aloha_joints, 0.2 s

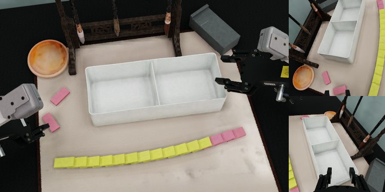R joints 29 48 -33 -81 23 6 48, 524 -177 135, 45 74 -50, 89 -40 22, 41. L joints -30 56 40 -97 -10 25 -45, 481 206 107, 44 -52 -73, -90 -32 -31, 37. Camera 161 35 804, 44 -6 -90, -13 -99 0
[-0.515, 0.982, 0.696, -1.699, -0.174, 0.429, -0.780, 0.51, 0.513, 0.836, -0.581, -1.421, 0.398, 0.105, 0.843, 0.57]

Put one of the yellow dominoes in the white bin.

[-0.627, 0.973, 0.782, -1.693, -0.086, 0.472, -0.945, 0.50, 0.613, 0.813, -0.633, -1.355, 0.377, 0.125, 0.983, 0.56]
